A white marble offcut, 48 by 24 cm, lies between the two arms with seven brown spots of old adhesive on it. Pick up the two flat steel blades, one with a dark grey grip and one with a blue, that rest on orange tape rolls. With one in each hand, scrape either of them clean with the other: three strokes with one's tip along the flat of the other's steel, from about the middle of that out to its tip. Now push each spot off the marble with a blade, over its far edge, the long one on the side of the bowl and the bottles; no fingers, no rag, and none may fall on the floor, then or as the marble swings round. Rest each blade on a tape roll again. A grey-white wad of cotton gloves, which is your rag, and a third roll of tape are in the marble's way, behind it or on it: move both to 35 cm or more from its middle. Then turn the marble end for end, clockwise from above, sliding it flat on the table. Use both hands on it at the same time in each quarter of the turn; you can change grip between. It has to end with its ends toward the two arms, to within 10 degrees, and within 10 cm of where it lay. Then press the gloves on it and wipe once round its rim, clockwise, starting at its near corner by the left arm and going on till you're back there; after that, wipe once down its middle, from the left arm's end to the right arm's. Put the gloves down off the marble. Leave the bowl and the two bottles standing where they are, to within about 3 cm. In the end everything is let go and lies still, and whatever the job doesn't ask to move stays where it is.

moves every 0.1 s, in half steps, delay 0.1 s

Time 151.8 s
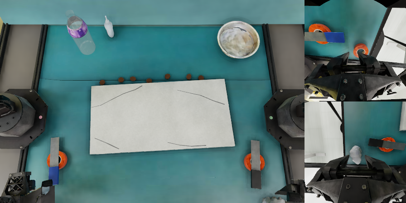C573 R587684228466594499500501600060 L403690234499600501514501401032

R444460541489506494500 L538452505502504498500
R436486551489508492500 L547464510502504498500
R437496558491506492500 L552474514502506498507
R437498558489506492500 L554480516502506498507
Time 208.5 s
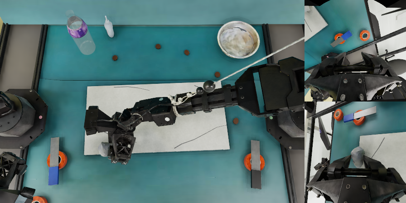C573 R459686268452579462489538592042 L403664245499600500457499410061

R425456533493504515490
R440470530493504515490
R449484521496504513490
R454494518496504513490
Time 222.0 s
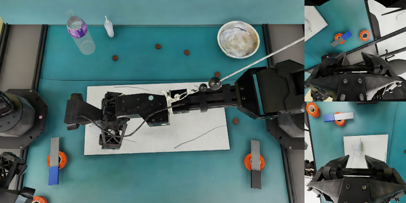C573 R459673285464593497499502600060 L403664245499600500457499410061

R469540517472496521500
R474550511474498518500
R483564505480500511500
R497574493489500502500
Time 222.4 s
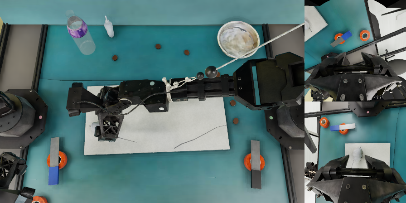C573 R453675288450585484494515599060 L403664245499600500457499410061

R506578487495500495500
R509576485497500493500
R511574484497498493500
R511560484499498494500
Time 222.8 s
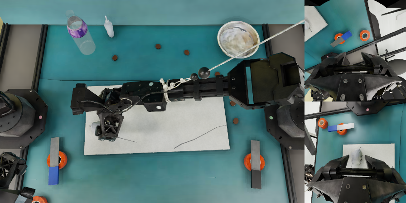C573 R451682288448583482494518598060 L403664245499600500457499410061

R513546484499498492500
R513538486499498492500
R513536484497498491500
R513534484497498493500
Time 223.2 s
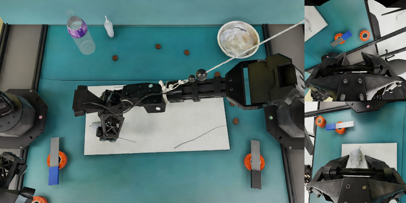C573 R451685288448584482494518598060 L403664245499600500457499410061

R513534486499500492500
R510526488499500494460
R506516491499500496460
R505510497500500498460
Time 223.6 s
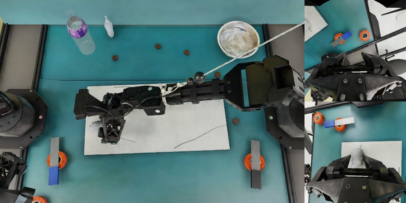C573 R452688286450585481494518598043 L403664245499600500457499410061

R504508501500500498462
R504508499500500498462
R504508499500500498462
R501484494504500499490
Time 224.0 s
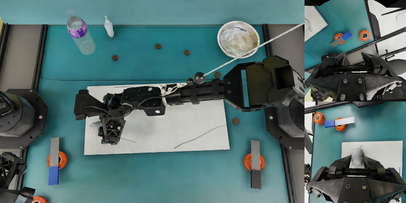C573 R452688286450585481494518598038 L403664245499600500457499410061

R499462492508502499490
R489460480522506502490
R477458469533510508490
R468462462542508514490
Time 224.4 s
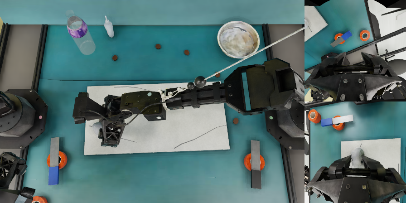C573 R453687285453587490499511599038 L403664245499600500457499410061

R462466461544508516490
R463470467544508514490
R462470473544510514490
R461472477544510514490
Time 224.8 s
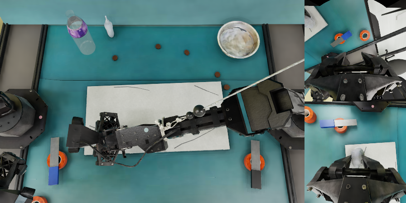C573 R450687277449585515506486599037 L403664245499600500457499410061

R462472473542510516490
R471488481530508514490
R478500488520504512490
R482506497511504508490
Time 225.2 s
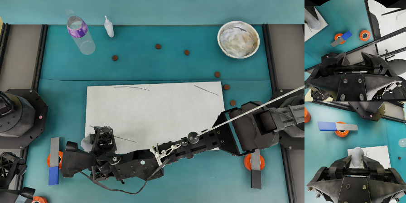C573 R445687273447577536511465593036 L403664245499600500457499410061

R490514500505504505466
R494518501501502504466
R496524501498502502466
R498524502
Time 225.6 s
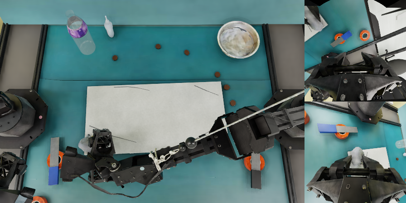C573 R443687273444573539513461591035 L403664245499600500457499410061

R502530502
R502534502
R504538503
R504542503
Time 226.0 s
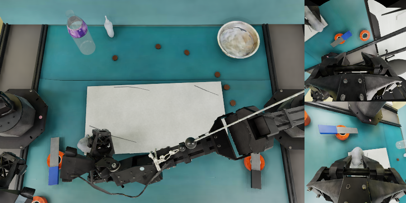C573 R443687272443572539514462591035 L403664245499600500457499410061

R506542503
R508542503
R506538503
R508542503
R508542503
R509540504
R508540501
R508540503
R508540503
R510540502499502494490
R508540501
R509542504499502494490
R509542504499502494490
R509538506497502495490
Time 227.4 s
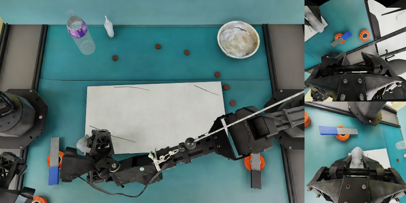C573 R442687272442571539514462591035 L403664245499600500457499410061

R509538504497502493490
R509540504499502494490
R509538504499504494490
R509540504497504493490
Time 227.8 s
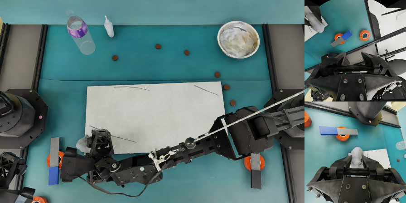C573 R442687272441571539514462591035 L403664245499600500457499410061

R500500500500500500490
R500500500
R502504500
R502508500
R506520501499502496490
R509528504499502494490
R513538504497502491490
R516544503498502489490
R514542525498504489490
R512540547498504489490
R511538575497504491490
R510542601500506490490
R510538603500508490490
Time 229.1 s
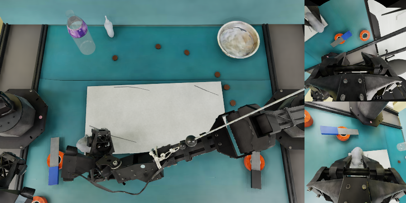C573 R442687273440572536511463592035 L403664245499600500457499410061

R508538623502512490490
R509540644502514490490
R511542630502514490490
R510538636499514492490
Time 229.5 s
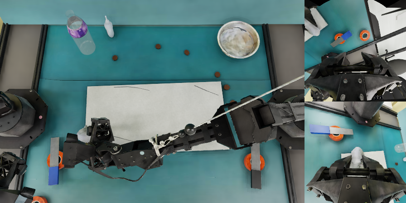C573 R441687282440572535510463592035 L403664245499600500457499410061

R512540638499512492490
R513538622501512492490
R515540631501512492490
R516540635501510494490
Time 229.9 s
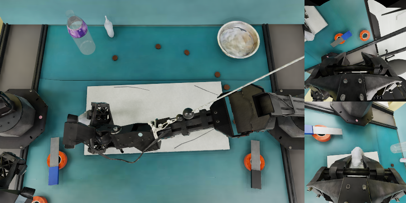C573 R440687293439571535510463592035 L403664245499600500457499410061

R516540623501512494490
R519542631501514492490
R518540635501510492490
R549540612499512482490
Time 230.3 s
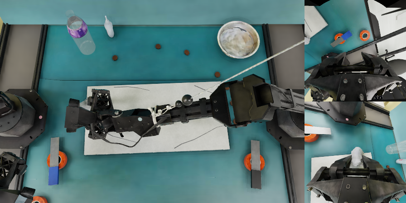C573 R439687304438570535510463592035 L403664245499600500457499410061

R584544596499518471490
R577544571499516473490
R584546554499514469490
R595546546498514465490
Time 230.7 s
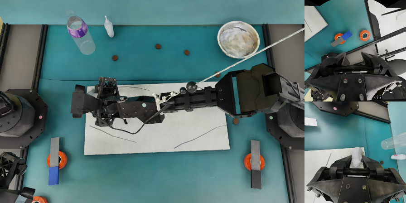C573 R447687313445574537510462592035 L403664245499600500457499410061

R593548537498514467490
R597548536497514469490
R604546533498514467490
R594546529497512469490
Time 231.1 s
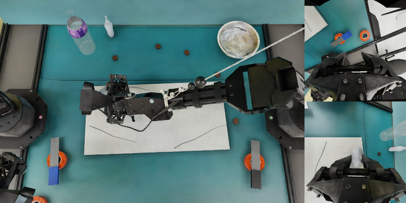C573 R458687315455580539509460591035 L403664245499600500457499410061

R598546530497512471490
R607546527497510473490
R597546526496510475490
R599546526498510475490
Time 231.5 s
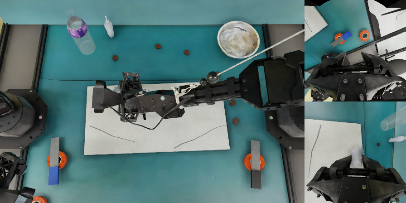C573 R470687316464584540507460591035 L403664245499600500457499410061

R605544525498510477490
R597546524498510479490
R602548522498510479490
R610548524498510479490
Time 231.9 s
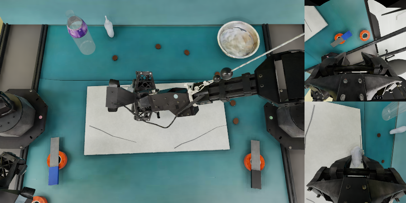C573 R481688317469586540505459591034 L403664245499600500457499410061

R600548522497510481490
R603546525497510483490
R614546523499510484490
R604546521499510484490
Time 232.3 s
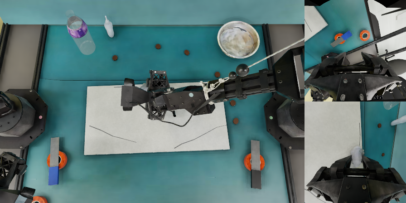C573 R493688318471587540505459591034 L403664245499600500457499410061

R606546519499508486490
R614548523499508486490
R604546521497508485490
R608548521497510483490
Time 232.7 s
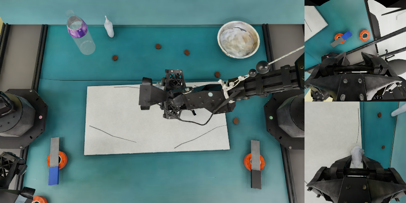C573 R505688319470586540505459591034 L403664245499600500457499410061

R618544521497510483490
R610546520497510483490
R613546518499510484490
R623546518499510484490
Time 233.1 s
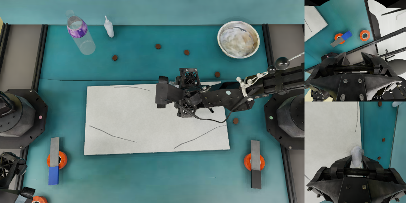C573 R516688320470587540505459591034 L403664245499600500457499410061

R613546516497510483490
R616544519497510481490
R625544518497510481490
R617544517497510481490
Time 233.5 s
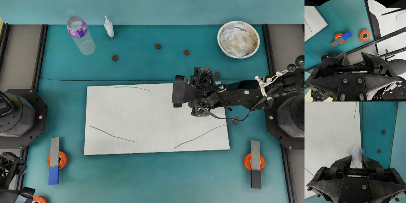C573 R527688320470586540504459591034 L403664245499600500457499410061

R621542516497512483490
R627538515497512483490
R607538513497510481490
R580538482497510483490
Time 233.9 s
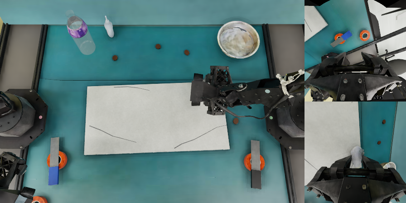C573 R539688322470586541505459591034 L403664245499600500457499410061

R561538452497510483490
R556538427497506481490
R547538409497502483490
R542538426495502485490
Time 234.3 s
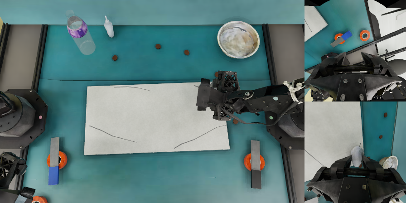C573 R544688316473586543508458590034 L403664245499600500457499410061

R540540422494500487490
R540538416494502487490
R538538426494500487490
R533540419494500487490
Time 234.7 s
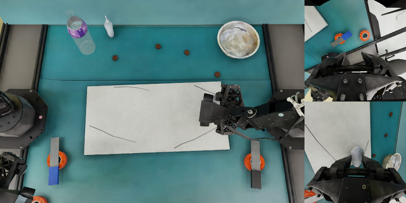C573 R545688305474587543508458590034 L403664245499600500457499410061

R530538414494502489490
R528538426496500487490
R528538422496500487490
R527538416496502487490
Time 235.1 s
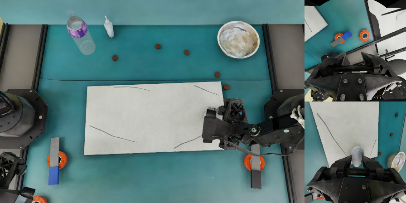C573 R546688295474587542508458591034 L403664245499600500457499410061

R526538425496500489490
R528540422496500489490
R527538417496502489490
R496540430496502487490
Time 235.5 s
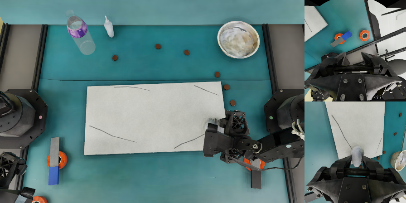C573 R547688285475587542508459591034 L403664245499600500457499410061

R468542452498500487490
R468540472496500489490
R456542484497502491490
R439542489497502493490
